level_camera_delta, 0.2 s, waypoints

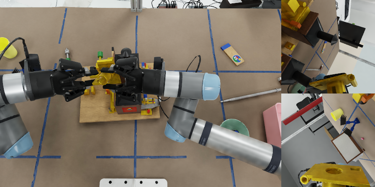R -100 489 229, -99 7 11, -1 82 -57, 53. L -136 493 233, 89 33 31, 15 -87 47, 34. Camera 796, 1 94 35, 100 -1 0

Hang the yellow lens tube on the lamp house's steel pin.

R505494500494494490501 L500500500499500500466
